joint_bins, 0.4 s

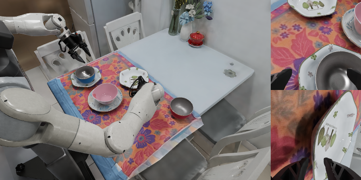R joints -43 -59 35 -62 -62 -43 14, 568 -55 53, 35 69 -63, 9 64 76, 26. L joints 68 -7 -56 -99 -48 29 -49, 406 296 140, 29 -56 -78, -81 -58 11, 79. Camera 66 -593 832, 43 52 -74, 77 -64 0

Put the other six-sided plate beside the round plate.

135 115 117 150 121 132 115 76 128 128 128 128 128 128 128 247
